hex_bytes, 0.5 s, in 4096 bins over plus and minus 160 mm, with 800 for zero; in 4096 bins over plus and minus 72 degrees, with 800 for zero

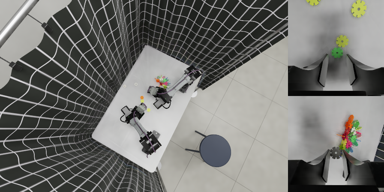R 148 1289 320, -30 75 58, 37 -47 80, 30. L -49 1351 120, 33 87 37, 75 -1 -66, 44. Camera 1385, 1 98 21, 100 -1 0

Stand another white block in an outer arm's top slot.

7999548AD9A65426BFFFF8008008008008008007E4
